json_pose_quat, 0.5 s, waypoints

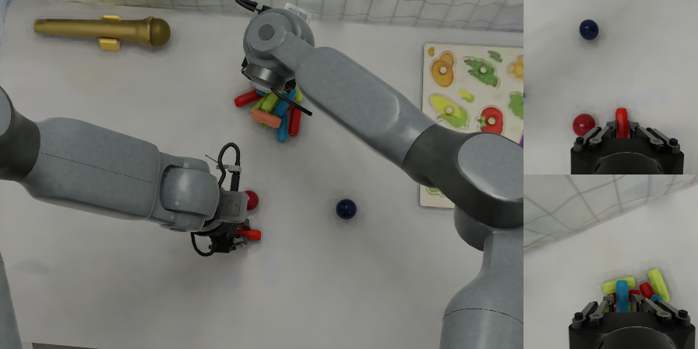R 595 20 32, 19 9 -98, -28 -95 -14, 27. L 326 27 15, 0 -32 -95, -100 0 0, 19. Camera 118 -16 1331, 23 2 -97, 9 -100 0
{"right": {"position": [0.595, 0.020, 0.032], "rotation": [0.058, -0.983, 0.149, -0.090], "gripper": 0.027}, "left": {"position": [0.326, 0.027, 0.015], "rotation": [0.112, 0.697, -0.699, 0.115], "gripper": 0.019}}

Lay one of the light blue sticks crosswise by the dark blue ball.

{"right": {"position": [0.593, 0.019, 0.042], "rotation": [0.056, -0.982, 0.157, -0.091], "gripper": 0.000}, "left": {"position": [0.328, 0.028, 0.021], "rotation": [0.112, 0.696, -0.699, 0.118], "gripper": 0.034}}
